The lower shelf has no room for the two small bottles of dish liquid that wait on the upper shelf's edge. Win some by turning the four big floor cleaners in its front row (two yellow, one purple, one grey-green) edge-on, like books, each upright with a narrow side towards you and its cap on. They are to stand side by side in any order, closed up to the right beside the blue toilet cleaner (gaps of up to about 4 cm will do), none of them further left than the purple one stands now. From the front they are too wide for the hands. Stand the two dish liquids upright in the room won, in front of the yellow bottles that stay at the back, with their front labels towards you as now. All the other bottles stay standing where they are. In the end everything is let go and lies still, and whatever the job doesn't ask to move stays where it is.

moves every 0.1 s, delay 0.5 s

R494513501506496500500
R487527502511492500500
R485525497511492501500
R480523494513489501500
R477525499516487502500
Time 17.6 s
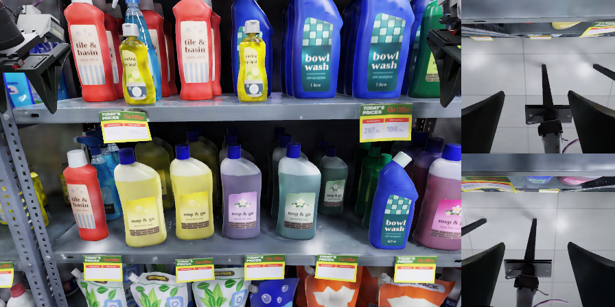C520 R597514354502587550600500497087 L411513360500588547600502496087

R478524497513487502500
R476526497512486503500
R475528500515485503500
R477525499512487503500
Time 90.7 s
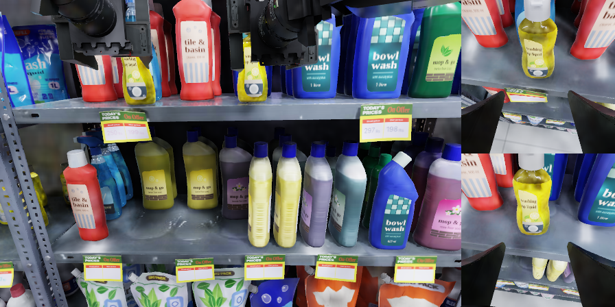C520 R514496375493512599600497508086 L450495372488525596599501512087

R488501515500495501500 L499490517
R489502514499496500500 L499490517
R489503513499496500500 L499491515
R488502511500495500500 L499491513
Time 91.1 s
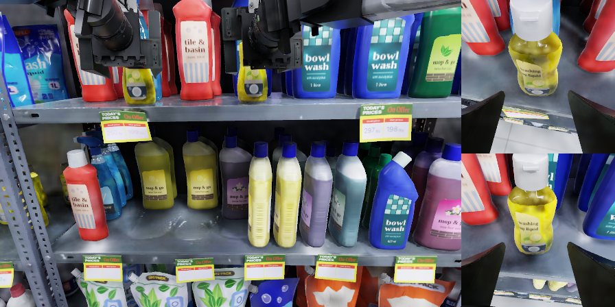C520 R513497386495512599600497505086 L449499384485527595599502514087

R489504510499495500500 L499490512
R489504510499496500500 L499490512
R489502511500496500500 L499490513
R490503508499496500500 L499491510
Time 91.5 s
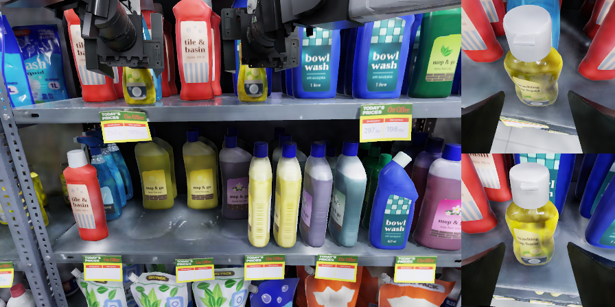C520 R512496390495512599600498505086 L449499388486527595599503514087

R490504505499496500500 L499491507
R490503503499496500500 L499490505
R490503502499496500460 L499489505502501498460
R490503502499496500460 L499489505502501498460
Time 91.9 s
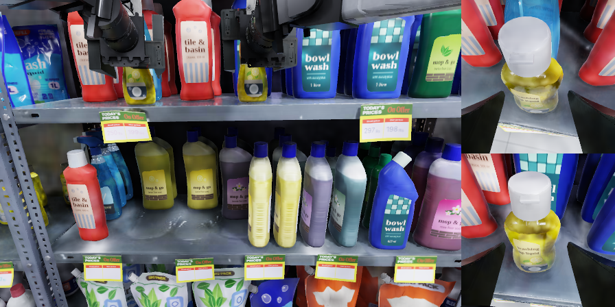C520 R512496393495512599600498505086 L448499391486528595599503514087

R490504502499497500460 L499490504502501498460
R491504502499497500460 L499490504502501498460
R491504502499497500460 L499490504502501498460
R491504502499497500460 L499490504502501498460
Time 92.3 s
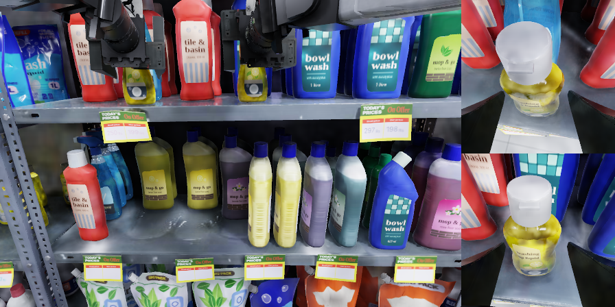C520 R512496394495512599600498506078 L448499392486528595599503514078

R491504502499497500490 L499490504
R491504502499497500490 L499491503
R492504502499497500490 L499491502
R493504501 L499491500
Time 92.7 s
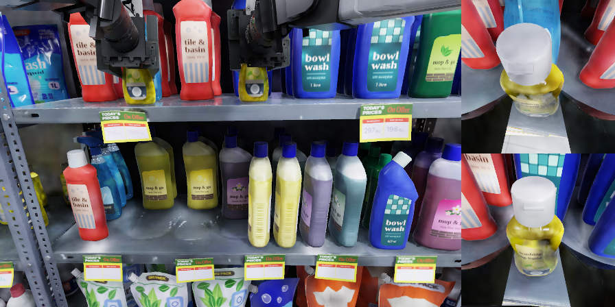C520 R512496394494512599600498506063 L448499392486528595599503514064

R494504500 L499491500
R495504500 L499491500
R495504500 L499491500
R495504500 L499491499
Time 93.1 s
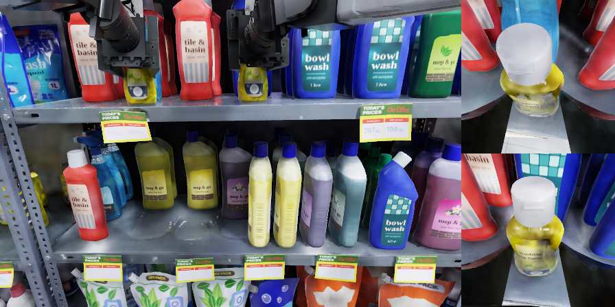C520 R511496395494512599600498506063 L448499393488528595599502512064

R495504500 L498491499
R495504500 L498491499
R495504500 L498491499
R495504500 L498491499
R496503500 L498491499
R497503500 L498491499
R497504500 L498492499
R498504500 L499495499
R498503500 L499496499
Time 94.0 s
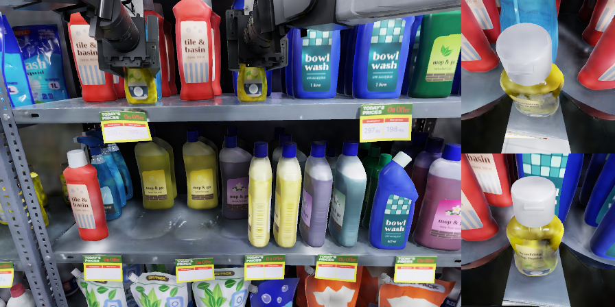C520 R511496395493512599600498507063 L449499394488528595599502512064

R498503500 L499496499
R498503500 L499496499
R498503501 L498496499
R499503501 L499496499
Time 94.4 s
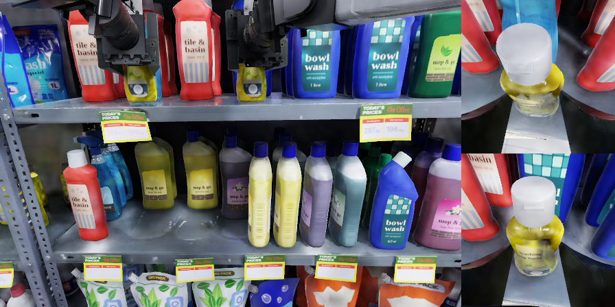C520 R511496395493512599600498507063 L449498394488527595599501512064

R499503500 L499496499
R499503500 L499496499
R499503500 L499496499
R499503500 L499496499
R500491499 L499487498
R501478498 L500478497500500500490
R502470493 L501473493
R504463489503501503490 L503474491
R506464490505502505490 L503487493
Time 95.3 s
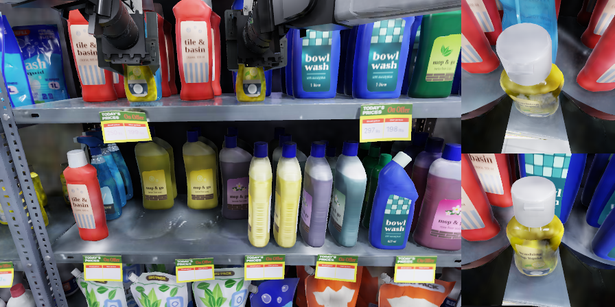C520 R510496395493512599600498508063 L449498394488527596599501512064

R506465491507503506490 L503496497
R506471492506503506490 L504505499
R506474492506503505490 L504506499
R507473493506503505490 L504505499
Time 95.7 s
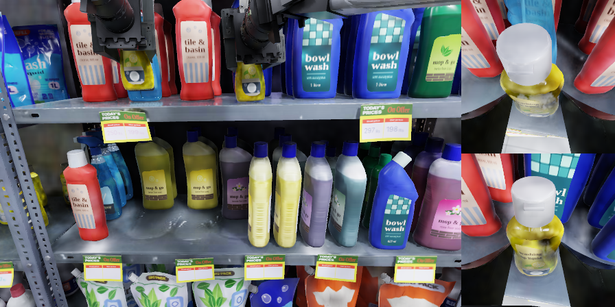C520 R509496395491517598599494510063 L448491393489527596599501512064

R507474493505503505490 L504505498
R507473493505503505490 L504504498
R507473493506503505490 L504505498
R507473494506503505490 L503504499
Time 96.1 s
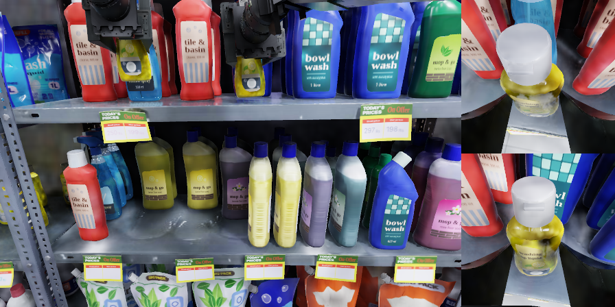C520 R509494394490518598599494511063 L447486391488526596599500512064

R507474494506503505490 L503504499
R507474493506503505490 L503504499
R507474493506503505490 L503504499
R507474494506503505490 L503504498
R507474494506503505490 L503503499
